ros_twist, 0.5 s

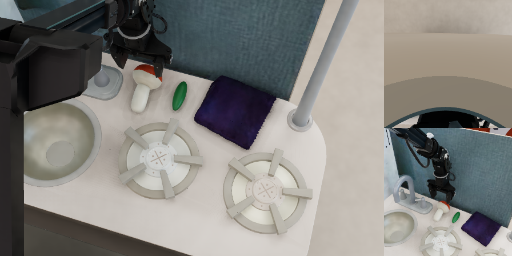R 400 8 88, 5 0 -100, -4 -100 -1, 54. Camera 12 -168 721, 42 10 -90, 24 -97 0

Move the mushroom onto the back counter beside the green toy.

twist: {linear: {x: -0.045, y: -0.003, z: 0.060}, angular: {x: 0.00, y: 0.00, z: -0.01}}
gripper: {position: 0.054}
